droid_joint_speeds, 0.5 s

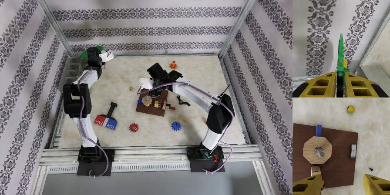R joints 43 100 88 -48 1 -44, 327 -11 179, 38 33 -87, 93 -13 35, 46. L joints 2 114 83 10 -9 74, 592 322 202, 93 14 -35, -31 -26 -92, 7. Camera -177 22 957, 50 0 -87, -2 -100 -1

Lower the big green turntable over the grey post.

[0.08, 0.11, -0.12, 0.69, 0.01, -0.05, 0.50, 0.01, -0.14, 0.22, -0.70, 0.28, -0.20, 1.00]
